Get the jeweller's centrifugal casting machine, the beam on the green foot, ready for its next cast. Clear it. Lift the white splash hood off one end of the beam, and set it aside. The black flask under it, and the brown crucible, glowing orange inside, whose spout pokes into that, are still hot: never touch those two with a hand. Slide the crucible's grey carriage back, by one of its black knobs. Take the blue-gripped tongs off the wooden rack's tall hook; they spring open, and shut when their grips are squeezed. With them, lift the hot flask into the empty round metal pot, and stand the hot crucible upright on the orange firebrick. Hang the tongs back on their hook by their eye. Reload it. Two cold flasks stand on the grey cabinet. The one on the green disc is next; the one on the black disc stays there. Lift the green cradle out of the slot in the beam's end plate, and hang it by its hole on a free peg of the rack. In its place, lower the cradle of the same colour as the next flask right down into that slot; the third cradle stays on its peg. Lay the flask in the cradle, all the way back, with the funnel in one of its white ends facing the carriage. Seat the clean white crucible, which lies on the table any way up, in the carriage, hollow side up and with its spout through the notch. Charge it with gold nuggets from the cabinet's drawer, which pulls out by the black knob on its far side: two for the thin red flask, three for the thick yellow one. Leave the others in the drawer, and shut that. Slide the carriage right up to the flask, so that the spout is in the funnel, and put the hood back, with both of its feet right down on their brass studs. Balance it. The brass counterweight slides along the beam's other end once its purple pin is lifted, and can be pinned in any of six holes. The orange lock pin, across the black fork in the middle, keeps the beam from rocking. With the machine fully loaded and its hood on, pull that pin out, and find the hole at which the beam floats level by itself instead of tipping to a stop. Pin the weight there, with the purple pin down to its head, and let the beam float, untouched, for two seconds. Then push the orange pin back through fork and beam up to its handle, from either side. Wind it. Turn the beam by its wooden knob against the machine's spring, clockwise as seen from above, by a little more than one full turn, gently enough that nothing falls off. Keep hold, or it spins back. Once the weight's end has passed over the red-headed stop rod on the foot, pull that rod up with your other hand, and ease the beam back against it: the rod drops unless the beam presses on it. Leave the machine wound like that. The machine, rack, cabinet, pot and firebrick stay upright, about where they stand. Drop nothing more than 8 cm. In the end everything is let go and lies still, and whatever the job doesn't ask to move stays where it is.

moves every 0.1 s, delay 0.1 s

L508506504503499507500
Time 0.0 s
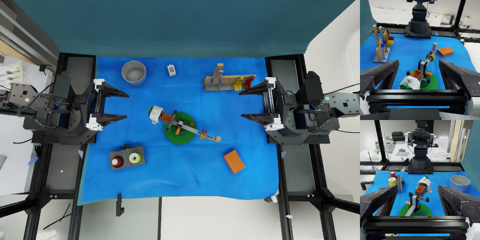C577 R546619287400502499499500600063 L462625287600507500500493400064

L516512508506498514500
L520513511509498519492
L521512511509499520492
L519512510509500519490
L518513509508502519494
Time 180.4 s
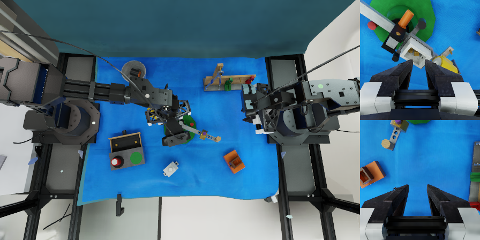C577 R556644285466594498495500600028 L491661286499600500405499468019

L473481487500481498500
L470487483500480499500
L470489483500480499500
L471491484500479499500
L470492485500479499500
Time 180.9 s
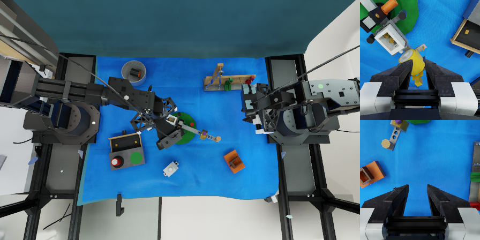C577 R556644285466594498495500600028 L478655281499600500421499438019

L470495484500479498500
L469498484501480499500
L470503484501480499500
L470507485500480499500
L470513486500480499500
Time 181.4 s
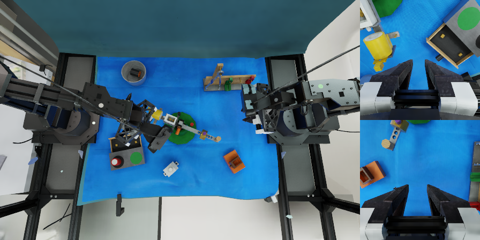C577 R556644285466594498495500600028 L464655274499600500447500415019

L470516485500479499500
L471522485500480500500
L471527486500481500500
L480520490500488500500
L481521490501488499500
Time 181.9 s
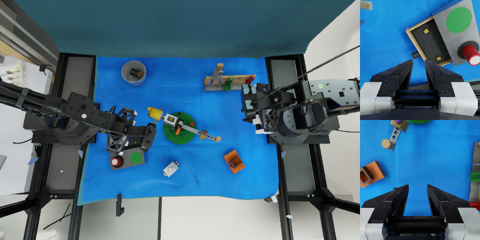C577 R556644285466594498495500600028 L453663269500600500474500403019

L478525490501485500500
L482521491501488500500
L481523492501488500500
L481522491500487500500
L481522491500489500500
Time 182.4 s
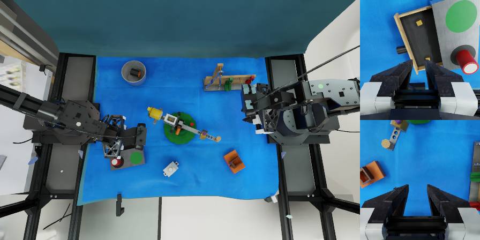C577 R556644285466594498495500600028 L443673265500600500499500400019

L488514494500494500500
L490512495501494500500
L490512496501494500500
L490512495501495500500
L491511497501495500500
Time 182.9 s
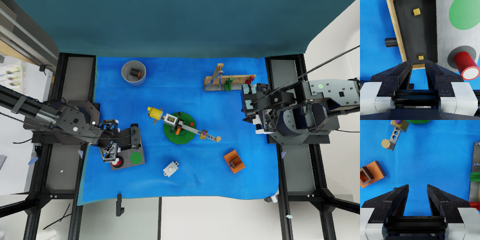C577 R556644285466594498495500600028 L438679263500600500511500401019

L493509497501496500500
L494509498501497500500
L493509498501498500500
L493509498501497500500
L494508498
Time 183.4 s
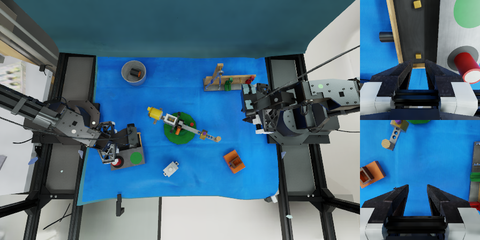C577 R556644285466594498495500600028 L436681262501600500517500402019

L496505499
L497504500
L498503500
L498503500
L498503500
L498503501
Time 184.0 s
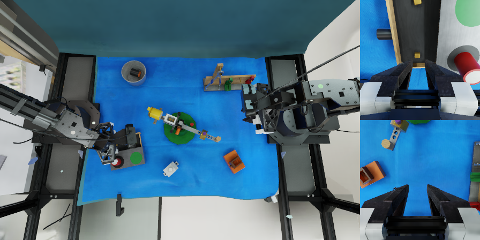C577 R556644285466594498495500600028 L435682262501600500519500402019

L499502501
L499502501
hold
hold
hold
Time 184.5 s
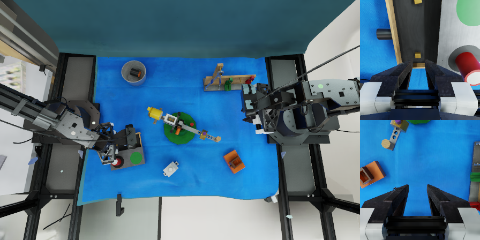C577 R556644285466594498495500600028 L435683262500600501518501402019

hold
L500504500
L499508501501499501500
L500509501
L500509501
L500507501
L500507501
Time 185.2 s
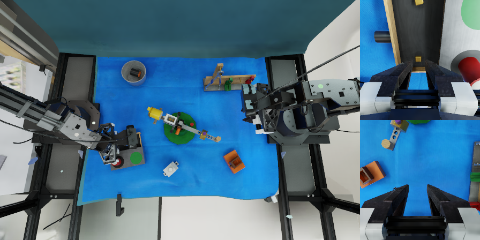C577 R556644285466594498495500600028 L435686262500600502519502402019

L500507501
L500505501
L500503501
hold
hold
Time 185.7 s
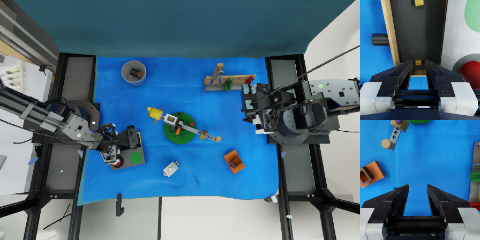C577 R556644285466594498495500600028 L434688262500600502519502402019

hold
hold
L500500501500500500481
L500500500500500500481
L501500500500500500492
L500500500500500500492
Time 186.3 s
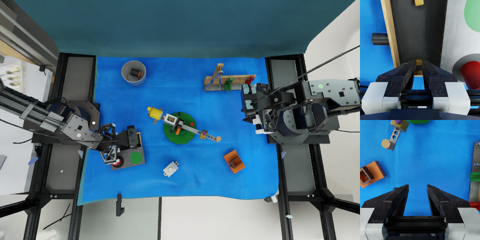C577 R556644285466594498495500600028 L434688262500600502519502402008

L501499500500500499492
L501481502
L500462503
L503447509
L505441516
L509441521
L512441522
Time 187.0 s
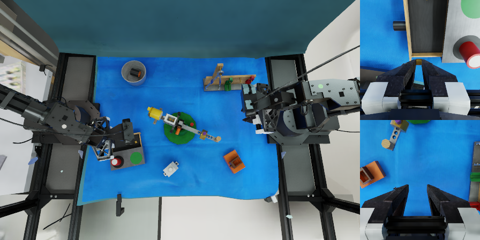C577 R556644285466594498495500600028 L434669267499600502518502402008

L527450522
L540458522
L546474517
L546485513
L543492509
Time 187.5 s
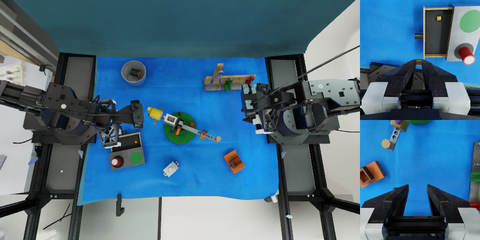C577 R556644285466594498495500600028 L449655276499600502519502402008

L543494509
L545495509
L544495510
L545494509
L545494509
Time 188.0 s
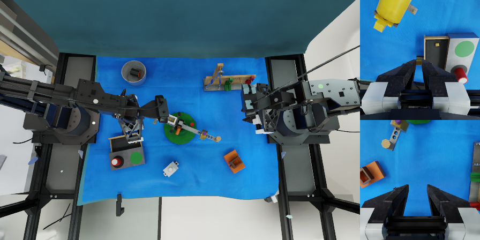C577 R556644285466594498495500600028 L466655280498600502519502402008

L544494510
L543494510
L543493510
L539493509
L530491507
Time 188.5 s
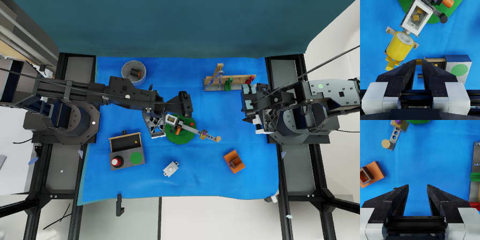C577 R556644285466594498495500600028 L484656283498600502519502402008

L522496505
L518500504
L516502505
L515500504500500497492
L514498504500500497492
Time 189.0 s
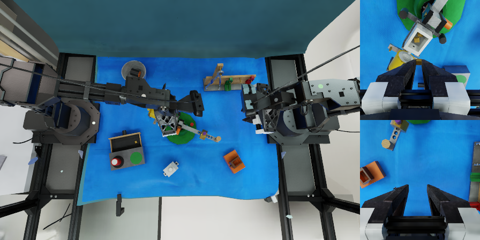C577 R556644285466594498495500600028 L490659285497600502519502402008

L512497503500499497492
L511496503500499497492
L511496503500500496492
L511497503500500497492
L509494503500499497492
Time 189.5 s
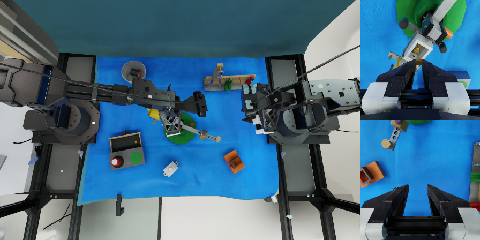C577 R556644285466594498495500600028 L493662285497600502519502402008

L507492502500499497492
L506490501500500496492
L505491501500500497492
L505491502500499497492
L503492502
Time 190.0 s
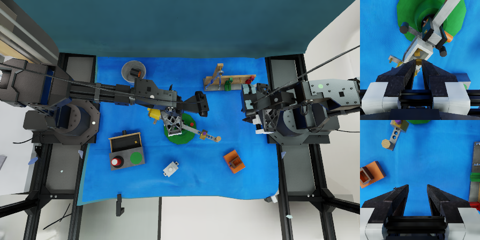C577 R556644285466594498495500600028 L494662286498600502519502402008

L502494501
L501495500
L501495500
L500496500
L500497499
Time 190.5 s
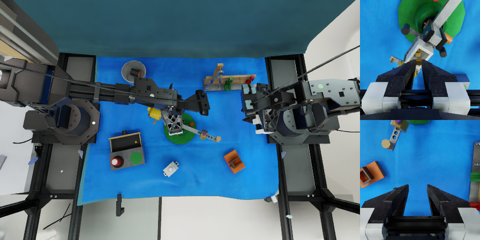C577 R556644285466594498495500600028 L494661286499600502519502402008

L500498499
hold
hold
L499505500
L498509500
L498509500
